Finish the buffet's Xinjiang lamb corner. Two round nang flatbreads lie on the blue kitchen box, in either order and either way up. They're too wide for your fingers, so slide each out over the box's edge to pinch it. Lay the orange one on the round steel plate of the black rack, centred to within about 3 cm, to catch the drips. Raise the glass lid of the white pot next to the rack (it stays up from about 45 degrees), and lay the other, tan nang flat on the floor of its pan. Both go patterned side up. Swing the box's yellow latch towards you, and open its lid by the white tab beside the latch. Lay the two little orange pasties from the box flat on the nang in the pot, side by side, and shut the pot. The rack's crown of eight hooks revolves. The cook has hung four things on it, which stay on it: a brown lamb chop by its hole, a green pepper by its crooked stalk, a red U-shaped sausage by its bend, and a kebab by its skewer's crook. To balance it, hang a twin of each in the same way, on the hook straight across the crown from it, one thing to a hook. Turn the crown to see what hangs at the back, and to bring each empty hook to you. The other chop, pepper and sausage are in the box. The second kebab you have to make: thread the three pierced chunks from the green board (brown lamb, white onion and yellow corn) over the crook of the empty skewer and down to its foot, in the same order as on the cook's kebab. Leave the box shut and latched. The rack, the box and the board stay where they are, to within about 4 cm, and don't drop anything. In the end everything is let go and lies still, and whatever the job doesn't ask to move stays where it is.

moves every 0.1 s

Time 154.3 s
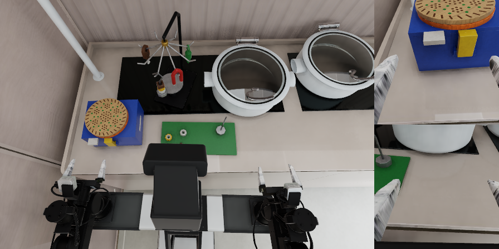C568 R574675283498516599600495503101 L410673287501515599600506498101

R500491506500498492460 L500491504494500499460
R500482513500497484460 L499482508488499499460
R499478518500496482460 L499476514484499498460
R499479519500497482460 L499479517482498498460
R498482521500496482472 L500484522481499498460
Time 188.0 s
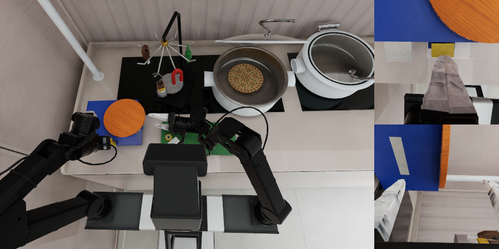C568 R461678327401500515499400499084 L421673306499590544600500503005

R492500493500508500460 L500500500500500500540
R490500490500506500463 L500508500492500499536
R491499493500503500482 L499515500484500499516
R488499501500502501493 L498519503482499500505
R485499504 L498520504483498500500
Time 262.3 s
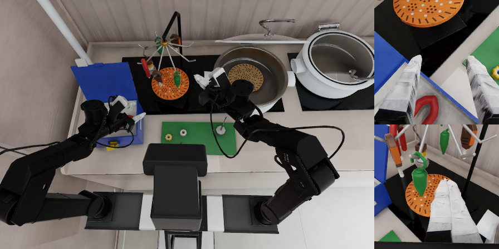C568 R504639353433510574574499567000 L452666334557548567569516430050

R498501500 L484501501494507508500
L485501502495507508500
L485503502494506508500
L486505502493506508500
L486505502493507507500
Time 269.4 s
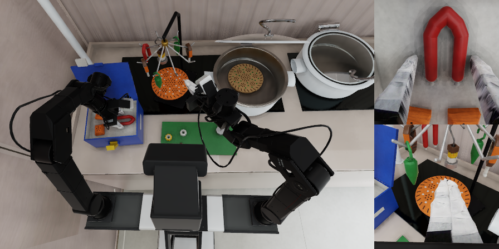C568 R496639348438510578578500563000 L430687331525597504512501401059

R513501513500497499500
R507499513500498500500
R497499514
R491502517
R488503516
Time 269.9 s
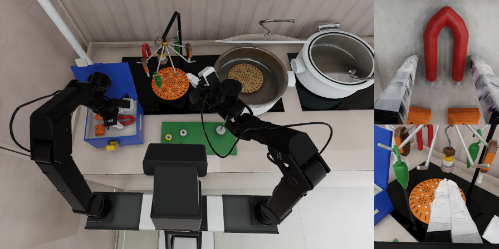C568 R497639354436510576576499565000 L430687331525597504512501401059

R489502514
R493501509
R496501504
R496501499500503500500
R494501497500504500500
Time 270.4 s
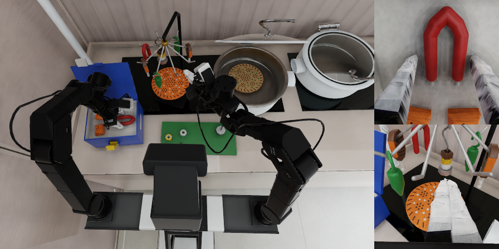C568 R494639357438510578578499562000 L430687331525597504512501401059

R488502492500504500500
R486503491499506500500
R480503489499508500500
R477503488499510500500
R474501490500510500500
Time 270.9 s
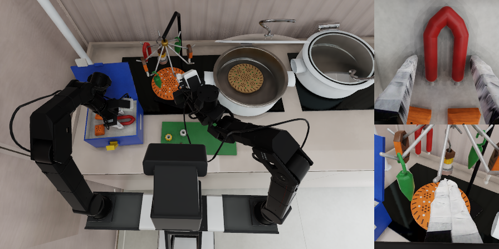C568 R487639354452510587587499549000 L430687331525597504512501401059

R471501491500509500500
R471501494500509500500
R471501496500509500500
R472501499500510500500
R471501501500510501500
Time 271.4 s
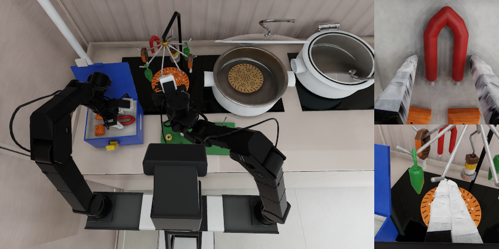C568 R476639352470510595595498531000 L430687331525597504512501401059

R480501501499506501500
R489502500
R497500501
hold
R501498498
